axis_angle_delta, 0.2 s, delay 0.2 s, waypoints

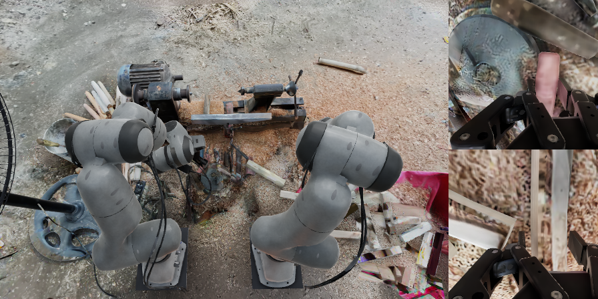R 370 -483 92, 9 -2 -100, 17 99 0, 53. L 377 84 32, -17 -29 -94, 51 79 -34, 31. Camera -35 -33 1245, 38 0 -92, -1 -100 -1

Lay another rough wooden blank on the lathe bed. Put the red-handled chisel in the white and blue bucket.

right position: 0.0 0.0 0.1; rotation: 0.63 0.26 0.74 0.8; gripper: 1.4
left position: 0.0 0.0 -0.1; rotation: -0.59 -0.12 0.80 0.1; gripper: 0.0
